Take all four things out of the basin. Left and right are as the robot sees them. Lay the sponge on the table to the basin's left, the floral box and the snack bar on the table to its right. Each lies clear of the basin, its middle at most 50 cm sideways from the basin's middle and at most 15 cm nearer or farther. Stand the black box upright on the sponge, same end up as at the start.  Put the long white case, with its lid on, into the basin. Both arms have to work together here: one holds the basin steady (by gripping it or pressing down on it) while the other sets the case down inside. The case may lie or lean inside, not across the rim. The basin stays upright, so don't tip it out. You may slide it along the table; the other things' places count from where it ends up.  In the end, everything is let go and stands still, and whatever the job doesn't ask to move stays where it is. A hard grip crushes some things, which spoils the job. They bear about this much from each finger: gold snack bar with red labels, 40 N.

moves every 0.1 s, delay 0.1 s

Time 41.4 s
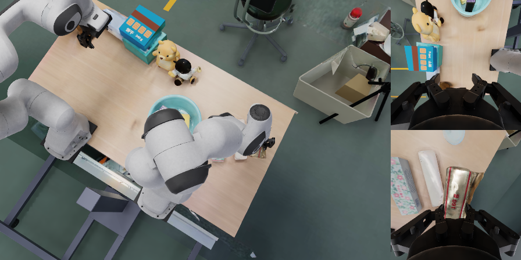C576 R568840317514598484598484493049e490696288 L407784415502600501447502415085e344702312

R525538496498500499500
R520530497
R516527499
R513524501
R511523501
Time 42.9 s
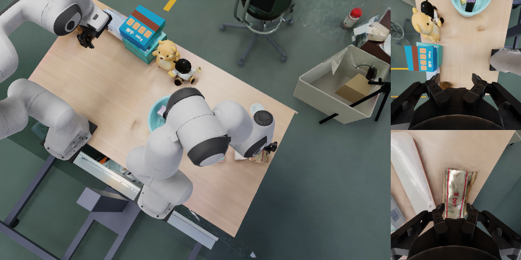C576 R574855316514597482598484492065e502704305 L407784415502600501447502415085e344702312

R506510501499499499506
R505510500
R503508500
R502505501
R500501502
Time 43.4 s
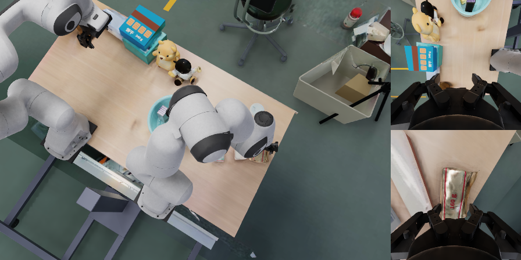C576 R575857315515597482598484493075e504705307 L407784415502600501447502415085e344702312

R500499502
R499497501
R499497500
R499498499
R499498499
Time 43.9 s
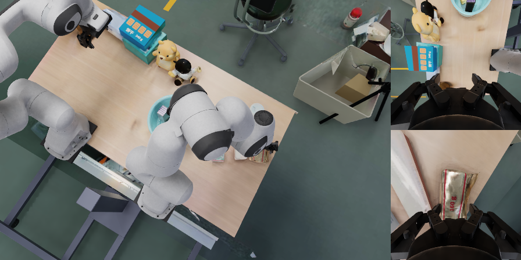C576 R576858316515597481598483493075e504706308 L407784415502600501447502415085e344702312

R499498499
R499498499
R498498499
R498498499
R498498500
R498498500
R498498500
R497499500
R497499500
R498500499
R499500499
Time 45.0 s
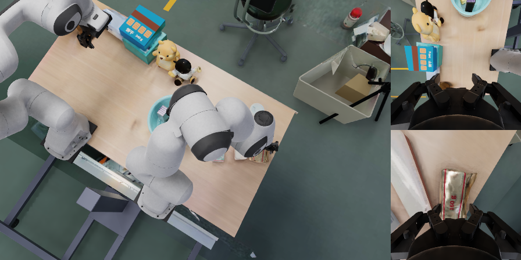C576 R576857316515597482598483493075e504705308 L407784415502600501447502415085e344702312

R499500499
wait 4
R500493501 L502501498500498500500
R500487501 L504503496500495500500
R497473503501499501500 L509505492500490500500
R493461505502499502500 L514508487500486500500
R491458506503498502500 L516509486500486500500
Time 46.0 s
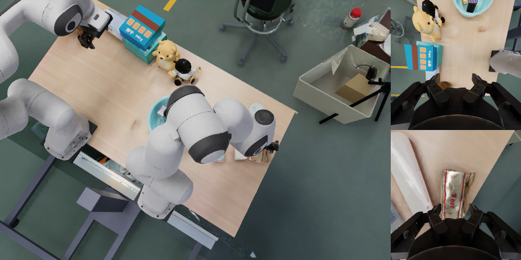C576 R575854316514597481598484492075e502704305 L407785414501600501451502413085e344702312

R479465512506496504505 L517511485500484499500
R467476516509494507505 L518512485501482499500
R460486519510493509500 L518512486501481499500
R456499522510492509500 L519512485502480499500
R456509523509492509500 L520512485502478499500
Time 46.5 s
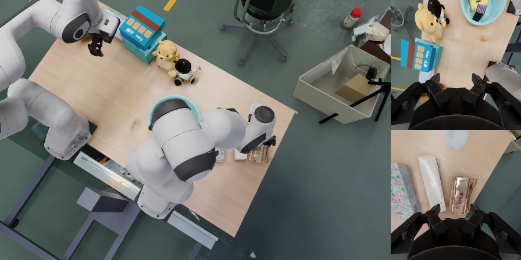C576 R567844321509599489599491494080e493698294 L413788408500600500469500405085e346702311

R462513521508493507500 L518512487502480499500
R471514517507494505500 L519513485502478498500
R480512514506495503500 L521515483502475498500
R491508509504496501500 L523516481502472498500
R498505505503497499500 L524517480502471499500
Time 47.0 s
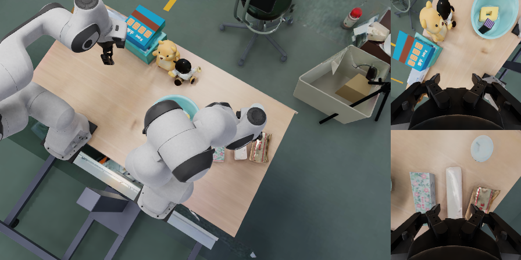C576 R553848327499600498600501499080e490697293 L421792401500600500495500400085e348702309

R503503503502497498500 L524516481502472499500
R505503502502497498500 L522515483502475499500
R505502502501498498500 L518513487502479499500
R505502502 L515511491502482499500
R504503502 L513510494502484499500
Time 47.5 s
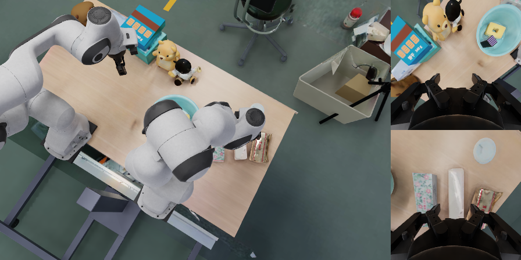C576 R552848328499600499600501500080e490697294 L429797394499600501524501403085e351703307

R503503500 L512509495501487499500
R503503499 L511508496501488499500
R503503498 L510508497501490498500
R502502498 L509506499501492498500
R502501499 L508506499501492498500
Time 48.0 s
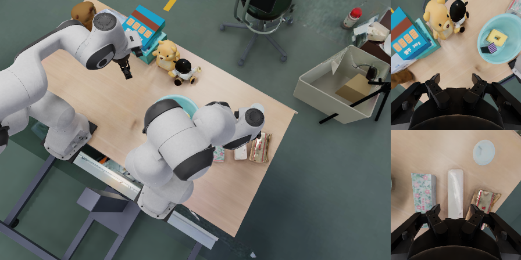C576 R553849329501600500600499501080e491697294 L432799391499600502537502407085e352703306

L509507498501492499500
R502500501 L508507499501493499500
R502499501 L507506500501495499500
R501499501 L505505501500496499500
L504504502500497498500
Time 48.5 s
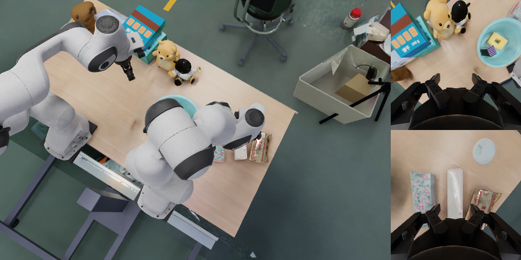C576 R553849328501600500600499501080e491697295 L433800389499600502542502409085e353703306

L504503502
L504503502
L502502501
hold
hold
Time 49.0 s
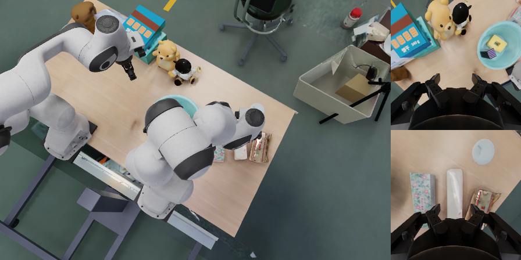C576 R553849328501600500600499501080e491697295 L434800390500600502544502410085e354703306

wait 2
L501500500e499500500
L504500499500499500500e499499503
L508501498501497499500e497497507
L514502496500494498500e496494513
L520503493500492497500e494491520
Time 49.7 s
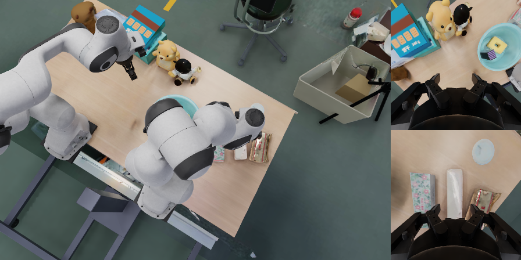C576 R553849328501600500600499501080e491697295 L435801390501600503547502412085e354702307

L525505490499491497500e494489527
L529506488499489496500e494486534
L533507487499487496500e496485539
L536508487498485496500e500484544
L539510485497484496500e505484547
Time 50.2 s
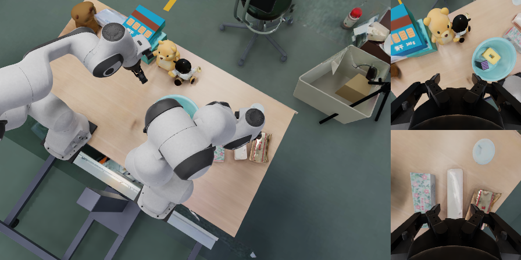C576 R553849328500600500600500501080e491697295 L445803386507600504559499419085e352700314

L541512482497483496500e510485549
L544514480496482496500e516486550
L545517477496481496500e521487549
L545519474495480496500e527489547
L544522472495480497500e532491544
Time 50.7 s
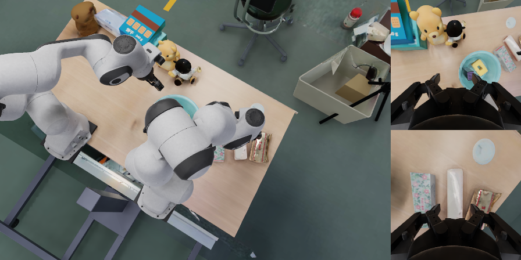C576 R553849328500600500600500501080e491697295 L459808377514599503576491436085e354695328

L543524470495480497500e536494540
L542525469495480497500e540496536
L540526468495480497500e542498531
L537527467495481498500e544500526
L534527467495482498500e544502521
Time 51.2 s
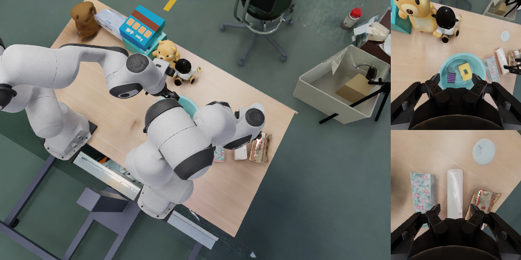C576 R553849328500600499600500502080e491697295 L473816364520598501590482459085e364694339

L531527468496483498500e544504516
L529526470496484499500e542505511
L525525472497486499500e540506507
L523523476498487499500e537507505
L520520479498489499500e532507503
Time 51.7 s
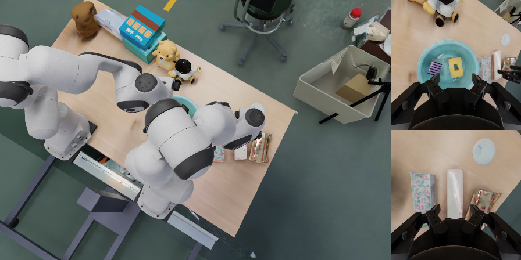C576 R553849328500600499600500501080e491697295 L481825350523597499595477481085e376694343

L517517483499491499500e528506502
L515513488499494499500e523505501
L512509493500496500500e517504501
L510505497e512503500
L508503500
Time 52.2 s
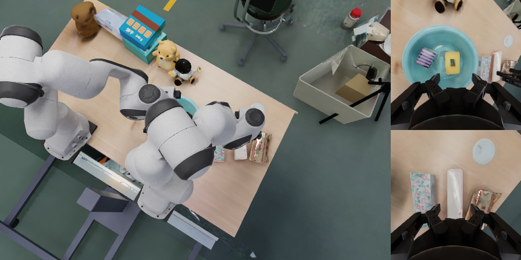C576 R553849328500600499600500501080e491697295 L484830344525597499597475492085e383696343

L508501502
L507501503
L507501504
L506501503
L505501503
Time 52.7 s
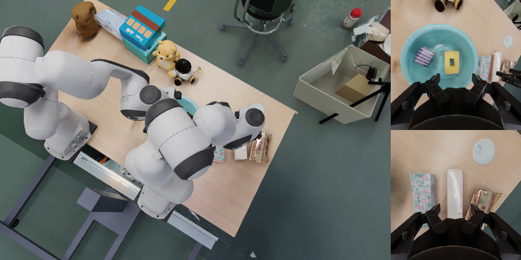C576 R553849328500600499600500501080e491697295 L485830344525597500597475493085e384696343

L504502501
L502501500
hold
hold
L498499500
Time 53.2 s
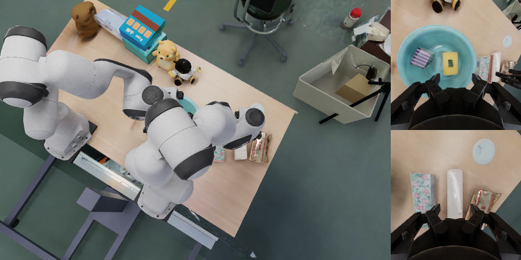C576 R553849328500600499600500501080e491697295 L487831344525597500597475492085e386697344

L498499501
L498499501
L498499501
L498499500
L498499500
L498499500
L498505500
L499511500
L500526501500500498500
L502540501
L503541501499499497500
L504545501499499497500
L506541500499500496500
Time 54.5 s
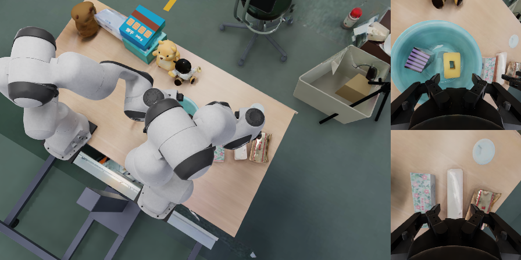C576 R553849328500600499600500501080e491697295 L486839344524597500597476492085e393699344

L507537500500500496500
L508531499500500496500
L509524498500500496500
L509519498500500497500
L509516499500500497500
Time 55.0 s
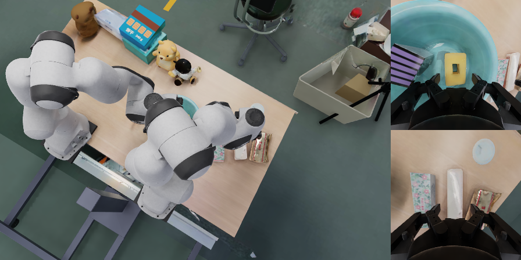C576 R553849328500600499600500501080e491697295 L486851345525597500597475493085e403704345

L508514499500500497500
L508513499499500497500
L507512499499500497500
L505512499499500497500
L504512499500500497500
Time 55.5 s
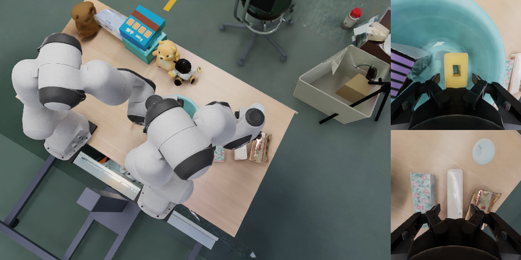C576 R553849328500600499600500501080e491697295 L486855345525597500597475493085e407706344

L504509500500500497500
L504507500500500497500
L505504499499500496500
L506503499499500496500
L505502499499500497500
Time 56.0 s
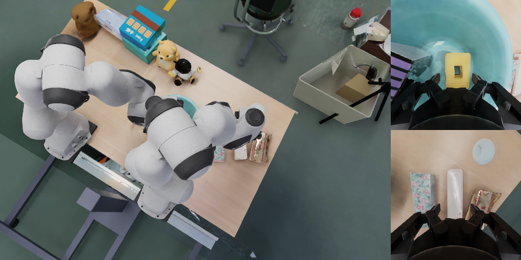C576 R553849328500600499600500501080e491697295 L486857345525597500597475492085e409708344

L505502499499500497500
L504502499
L503502499
L501502499
hold
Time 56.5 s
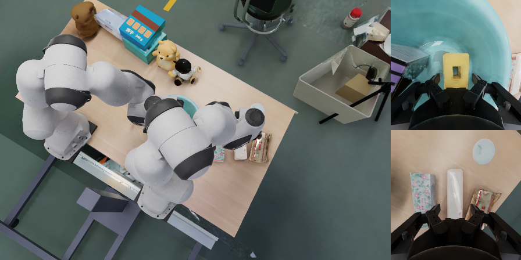C576 R553849328500600499600500501080e491697295 L487857345528596500596472493085e410708345

hold
hold
hold
hold
hold
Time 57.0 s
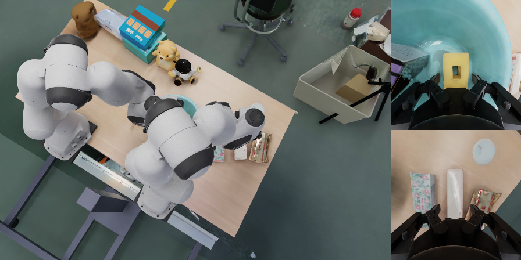C576 R553849328500600499600500501080e491697295 L487857344528596499596472493085e411709345

hold
L499499500501500500460
L499499500501500500460
L499499500501500500460
L499499501501499500460
L499499501500499500460
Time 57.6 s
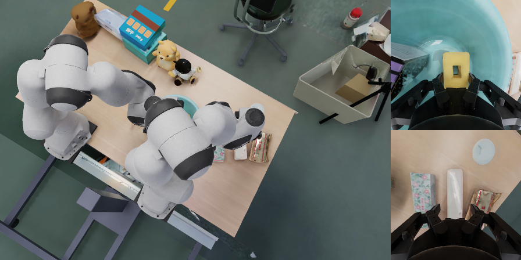C576 R553849328500600499600500501080e491697295 L487857344528596500596472493058e411709345

L499500501500499501460
L499500501500500501460
L499500501500500501460
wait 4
L497496501
L496492501
L494480501500500503490
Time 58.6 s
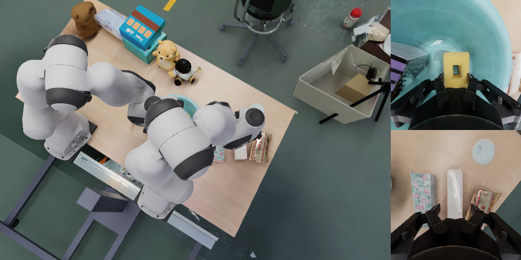C576 R553849328500600499600500501080e491697295 L487857344528596500596472493054e410708345

L494468501500500505490
L495446500500500509490
L496428499500500513490
L497415499500501516490
L497408498500502517490
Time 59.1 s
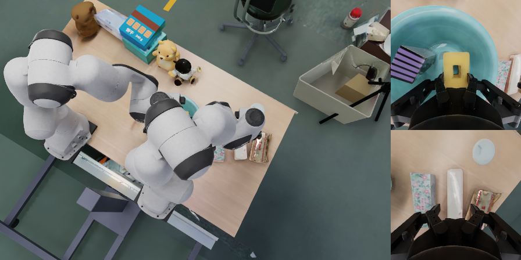C576 R553849328500600499600500501080e491697295 L486846345516599501599484495054e400702345

L486427507499504513490
L476449515499507509490
L467471523498508506490
L460488528498509504490
L457496530498509502490
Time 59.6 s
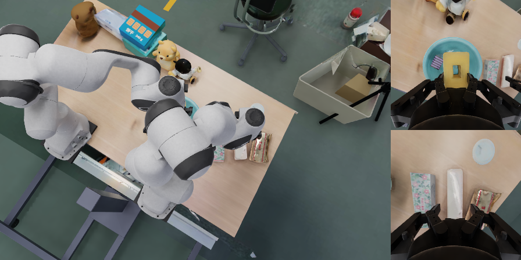C576 R553849328500600499600500501080e491697295 L481822350502600501599498490054e381695344

L454498530498509501490
L462498521499508500490
L463497520499508499490
L462497521499509499490
L459498526499510499490
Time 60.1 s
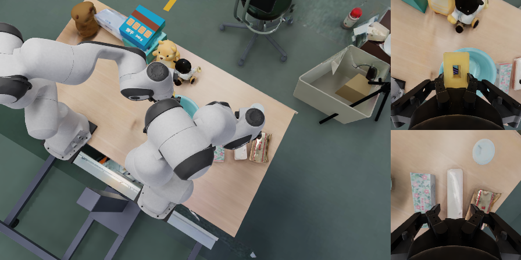C576 R553849328500600499600500501080e491697295 L469822361499600501598501482054e372694345

L465498522499508498490
L465502524499508498490
L464505524500509498490
L462509527500511498490
L469509523501509497490
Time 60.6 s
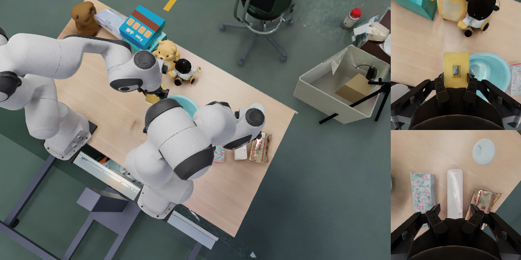C576 R553849328500600499600500501080e491697295 L457823370498600499596502474054e364693345

L471513523501509497490
L472518523502510496490
L469522525502511496490
L475519520501509497490
L475522520501509497490
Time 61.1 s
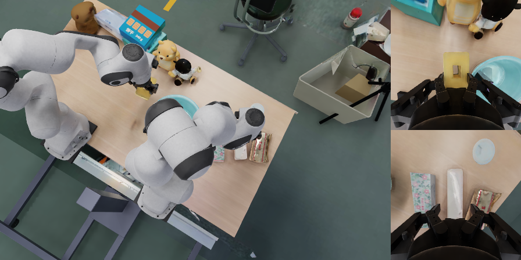C576 R553849328500600499600500501080e491697295 L445829379498600499594502465054e361693346

L476525521501509497490
L474530524502510497490
L478527520501509498490
L481532519501508498490
L485534517502508498490
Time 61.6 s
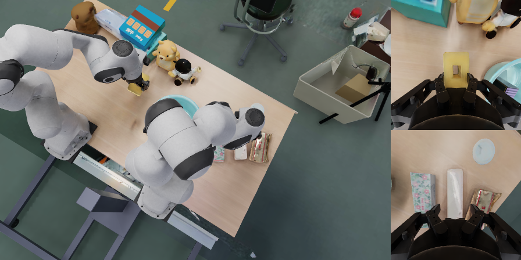C576 R553849328500600499600500501080e491697295 L436837387499600498591500458054e363694349

L487535516502507498490
L488534515502507499490
L492525511501505499490
L497522507501504499490
L501519505501503498490
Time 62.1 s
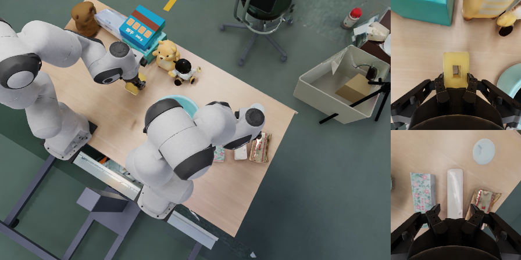C576 R553849328500600499600500501080e491697295 L431847391498600499588501453054e373695353

L504518504501502498490
L504517503
L505515502
L506514503501502498490
L506513503501502498490
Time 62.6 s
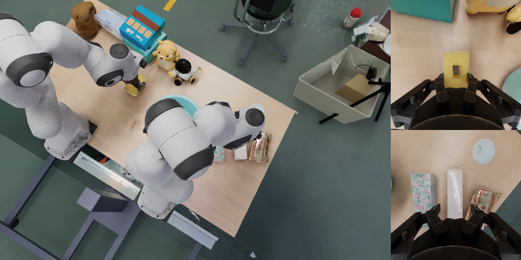C576 R553849328500600499600500501080e491697295 L430852392499600498588500453054e380696355

L506513502502502498490
L506511501502502499490
L506508501502503499531
L506506501502502499531
L506504502502502498531
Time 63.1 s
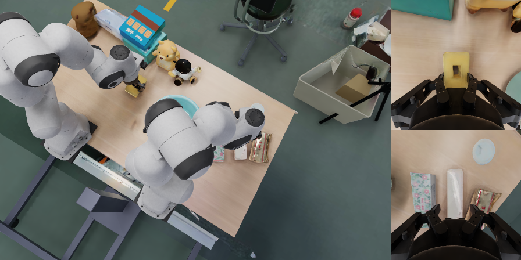C576 R553849328500600499600500501080e491697295 L430855392499600498588500453058e384697356

L506503502502502498524
L506503501501502498514
L504503500501502499505
L503502500
L501501501
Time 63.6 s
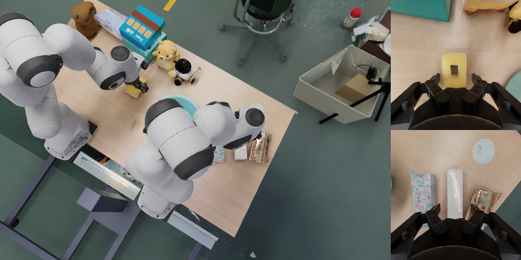C576 R553849328500600499600500501080e491697295 L431856392500600499587500451085e386698357

hold
hold
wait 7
L499494500
L499488500
L501471499
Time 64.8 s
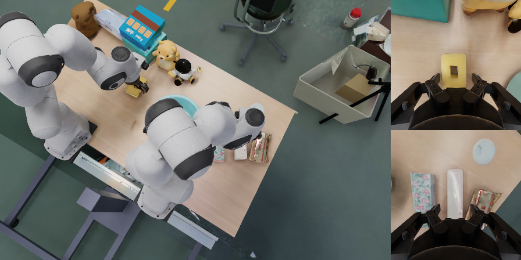C576 R553849328500600499600500501080e491697295 L432856392500600500587500450085e385698356

L502455496
L509440486499499500500
L515430479499500499500
L524433467499501499477
L531441458499501499477
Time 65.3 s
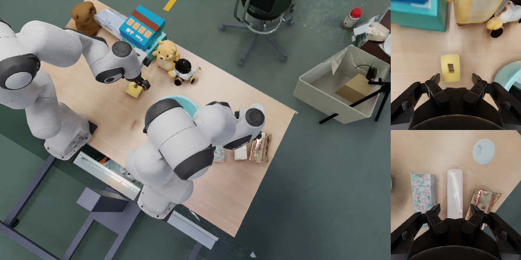C576 R553849328500600499600500501080e491697295 L436841391500600500585500448083e370694352

L533460454499501500480
L532477455499501502490
L530489459
L530496462499500503500
L531500463499500503500
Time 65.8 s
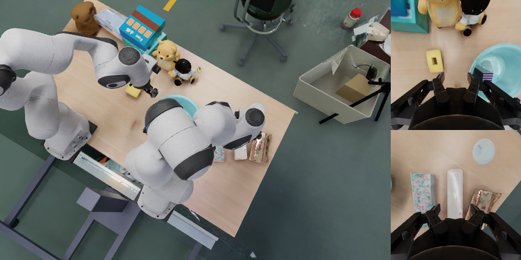C576 R553849328500600499600500501080e491697295 L450828376503600501583498444062e360693347

L530502466498499504500
L522503474498499504500
L520503478498498504500
L517503482499498504500
L515502482499498503500
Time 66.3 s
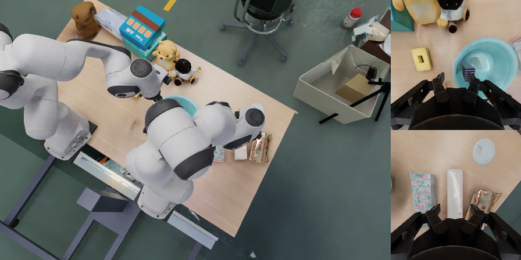C576 R553849328500600499600500501080e491697295 L460828366503600501581498441062e367693347

L513501483499498503500
L511501485498498503500
L509501487498497503500
L505501491498497503500
L504501491499497503500
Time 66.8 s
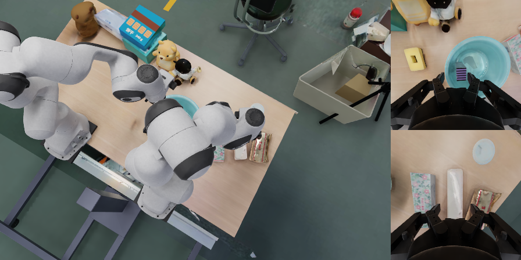C576 R553849328500600499600500501080e491697295 L465828361503600501580498440062e371694346

L504500491499497503500
L505500489499497503500
L505500489499498503500
L503500491499498503500
L501500493499497504500
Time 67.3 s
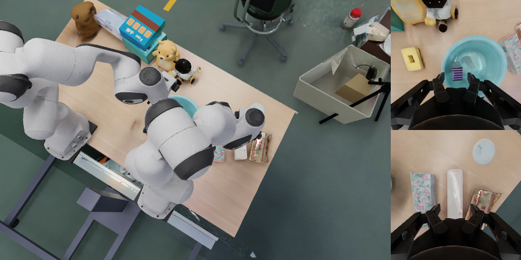C576 R553849328500600499600500501080e491697295 L467828359503600501580498440062e373694346

L499500495499497504500
L499500496499497503500
L499500496499497503500
L498500496499497503500
L499500497499498502500
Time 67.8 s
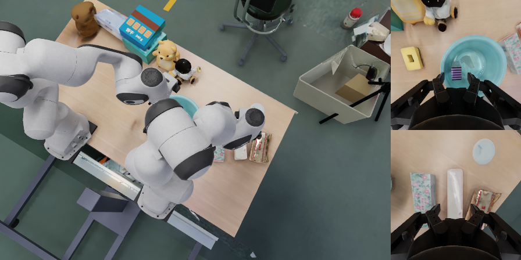C576 R553849328500600499600500501080e491697295 L467828358502600501581499441062e374694346

L500500498
hold
hold
hold
hold
